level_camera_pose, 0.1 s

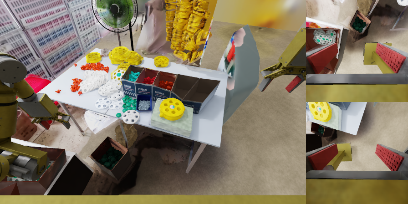R 424 354 366, -1 100 -1, 100 1 -4, 83. L -424 578 348, 3 100 0, 100 -3 1, 83. Base. Camera 831, 0 75 66, 100 -1 0
R606588341499600499600501496083 L394644337503600500600497501083 B500500500

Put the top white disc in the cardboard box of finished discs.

B510499489
